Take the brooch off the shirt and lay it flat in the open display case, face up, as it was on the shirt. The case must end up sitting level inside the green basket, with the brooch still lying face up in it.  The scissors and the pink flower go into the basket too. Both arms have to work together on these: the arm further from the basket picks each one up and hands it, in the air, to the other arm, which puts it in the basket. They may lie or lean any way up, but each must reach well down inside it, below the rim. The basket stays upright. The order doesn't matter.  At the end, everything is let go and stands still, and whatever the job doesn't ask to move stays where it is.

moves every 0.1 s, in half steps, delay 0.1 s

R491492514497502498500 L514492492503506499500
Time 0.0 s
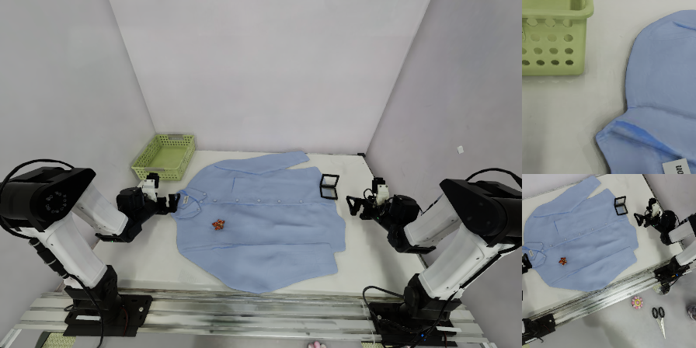C542 R596651384478530593403483483094 L411656390515538591599490487094

R486482526495506497500 L527484487504514500500
R470472543487512494500 L550478473504524500494
R455458557485518490500 L571468462506536499494
R449472555471524489500 L586458455510544499490
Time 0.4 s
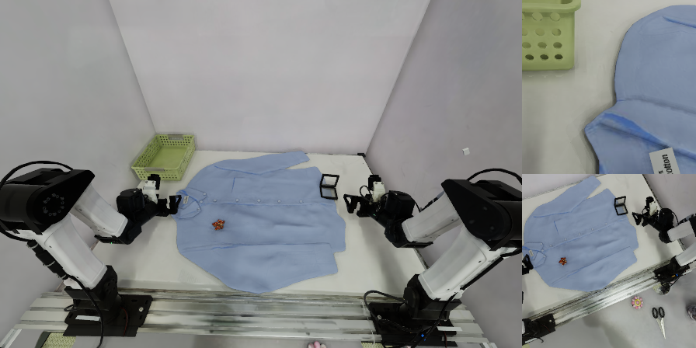C542 R592648389480534592402485484094 L416655387522538590598490481089

R453498544461530487500 L587460449510546499494
R477522526460530489500 L569472458507538500500
R482532517458532488500 L569472458509540501495
R479540518455532486500 L572470458509542501495
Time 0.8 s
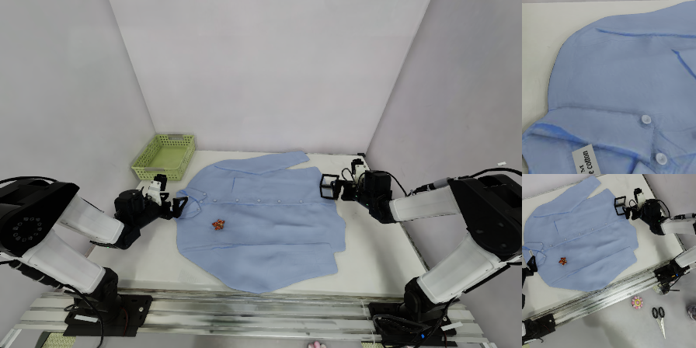C542 R583645397490546588401489494094 L426649382538533586592489463082

R478534517461528487500 L565476461508536503500
R473532523465526487500 L572466458511540502494
R481538523466526486500 L573464459512540500494
R486536522471524486500 L564470462509536501500
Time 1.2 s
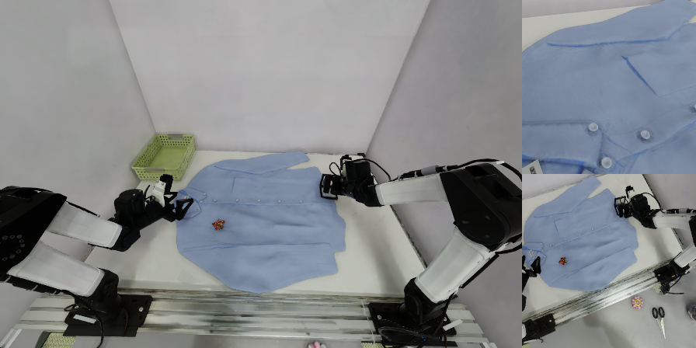C542 R578649402501561580400494505094 L436644377553529580585491448074

R493532522482518491500 L566460464512536500495
R505528518490514494500 L568454467514538500495
R510522521498512496500 L568448472516536501500
R507522511498510496500 L568442475519536500495
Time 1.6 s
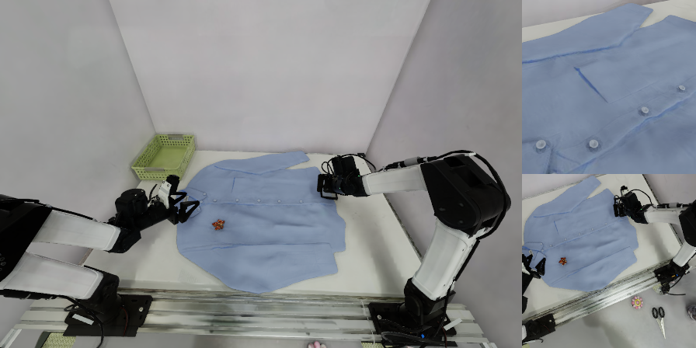C542 R576655405507567574401498511094 L445640371565526571575493434069

R508518498499508497500 L563442479517534499500
R507514493499506497500 L559444478517532499500
R507510493 L542458486513522499500
R506508494 L535464486513520499500
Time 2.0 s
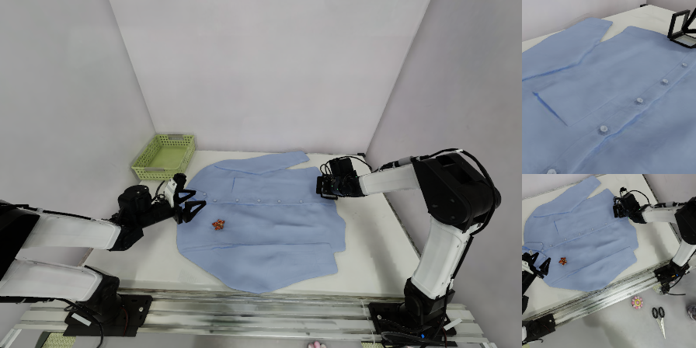C542 R577658404508569572401499511094 L453635368575522563565496424064

R505504496 L532468487512518500500
R506502499503506499500 L531466489512518500500
R506502499503506499500 L523472491510514499500
R506502499503506499500 L510480495510508499500
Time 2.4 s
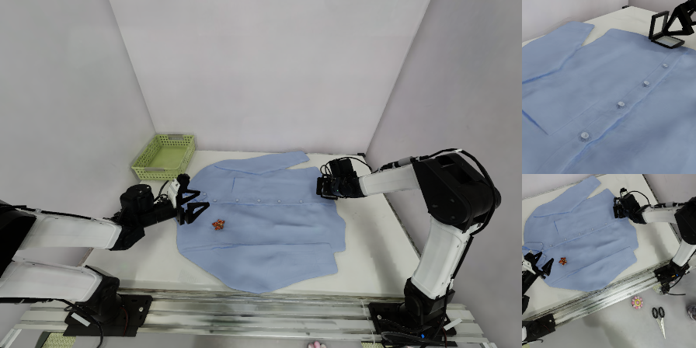C542 R577658404508569572401499512094 L456634366578521559561497421064

R504502500504504498500 L505490496507506500500
R504500500 L500496496506504502500
L499502494
L499504494504504500500
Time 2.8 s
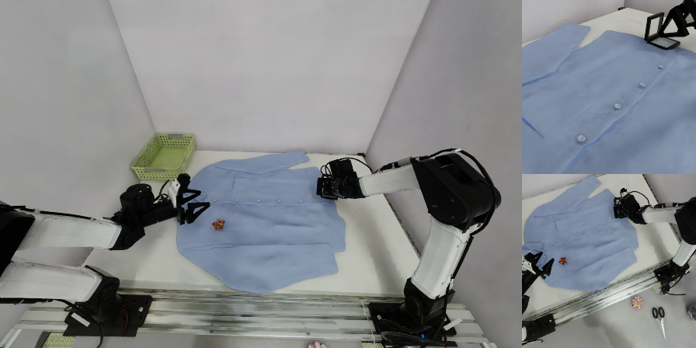C542 R577658404508569572401499512094 L456634366578521558560497420064

L500504493
L503498495504504500500
L502494497506504499500
L501494498506502499500
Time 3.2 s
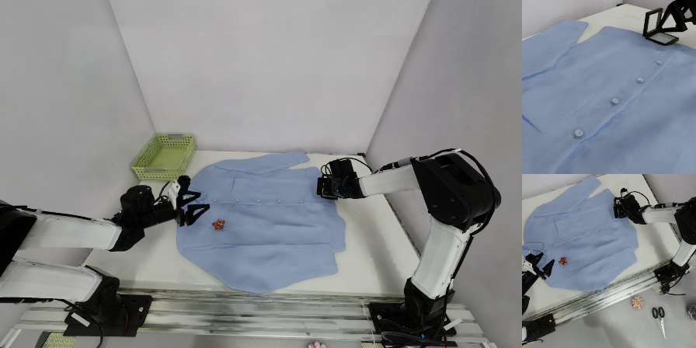C542 R578658404509568573401500513094 L456635365578522558560496420064

L502494497506502499500
R497502498 L501492498507502500500
R497502498 L501492498507502500500
R497502498 L503492499507502500500
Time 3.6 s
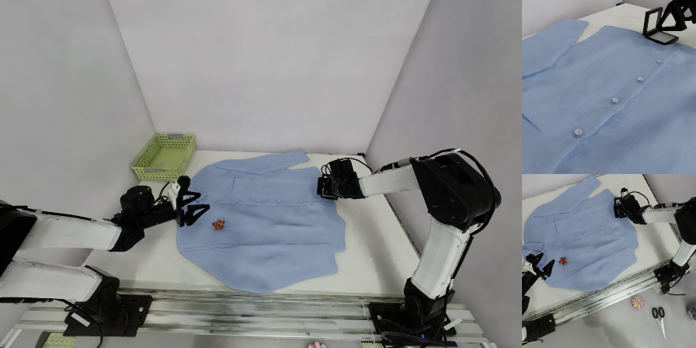C542 R577659404510568573401500514094 L456635365578522558560496420064

R497502498 L503492499507504500500
L503490499507502500500
L502492501507502500500
L503492499507502500500
L503490499507502500500
R498502518501500503500 L503492499507502500500
R498502537504498505500 L502492501507502500500
R498514556506498506500 L500492500507502500500
R499514568510496506500 L500492500507502500500
R496502562512496507500 L503490499507502500500
R499500549510496506500 L503490499507502500500
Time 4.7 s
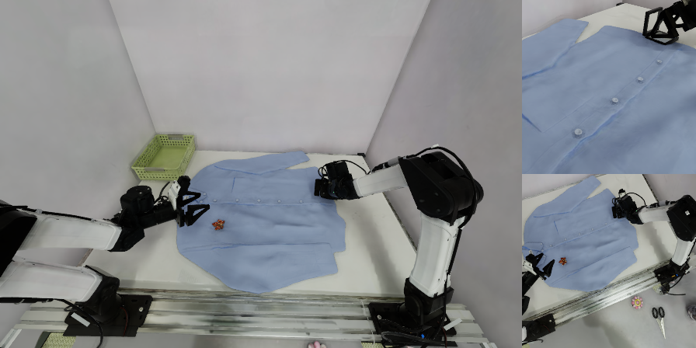C542 R577665409510568573401499514094 L456635365578522558560496420064

R498498541508494505500 L503492499507502500500
R499500535507494504500 L502490501507502500500
R501504524505494503500 L502490501507502500500
R503504514502496501500 L502490501507502500500
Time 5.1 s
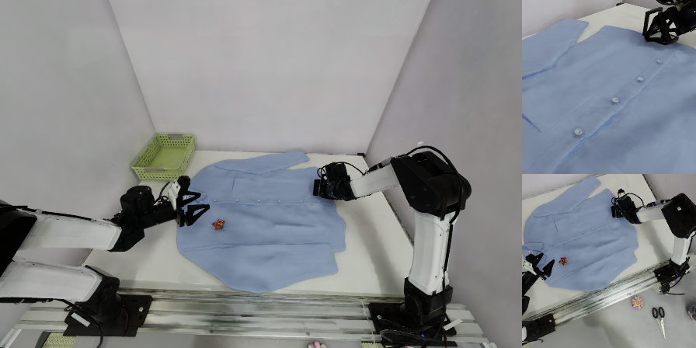C542 R577668411509567574401498514094 L456635365578522558560496420064

R502500508 L503490499507502500500
R501502503500496500500 L503490499507502500500
R504508498498496499500 L503492499506502499500
R507514493495496497500 L500492500506502499500
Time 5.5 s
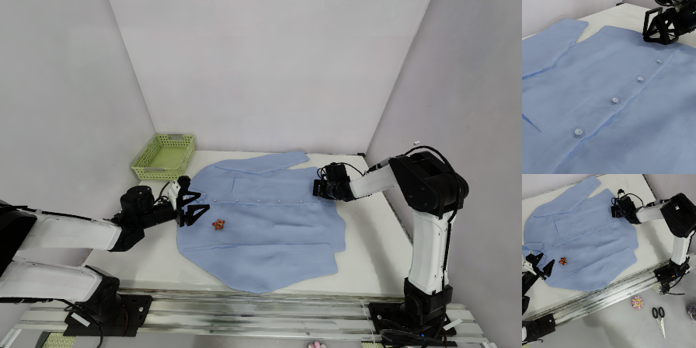C542 R577667411509566574401498514094 L456635365578522558560497420064

R506516490495496497500 L500492500506502499500
R506512494495496497500 L501492498506502499500
R505508496 L503492499506502499500
R504506498 L503492499506502499500
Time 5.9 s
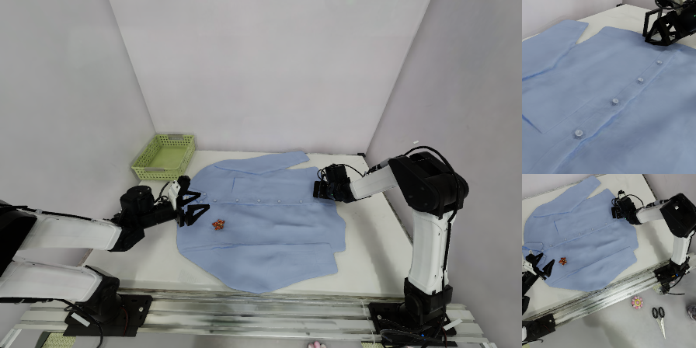C542 R577669410509567574401498514094 L456635365578522558560497420064

R504506498 L503494499
R504506498 L501494498
R504506498 L501496498
R504506498 L501496498
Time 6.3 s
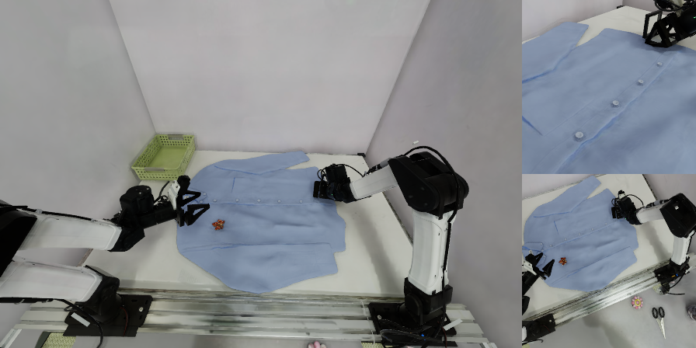C542 R577669410509567574401499513094 L456635365579521558560497420064

R504506498 L501496498
R504506498 L501496498
R502506497 L501496498
R499506497 L501496498
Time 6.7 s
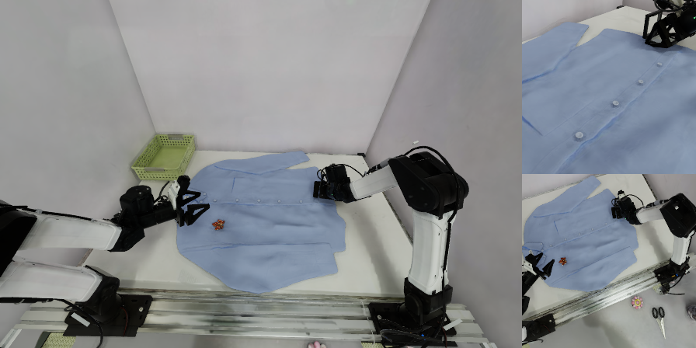C542 R577668411509567574401499512094 L456635365579521558560497420064

R500508496 L501496498
R500506496 L501496498
R500506496 L501496498
R500506496497500501495 L502498497
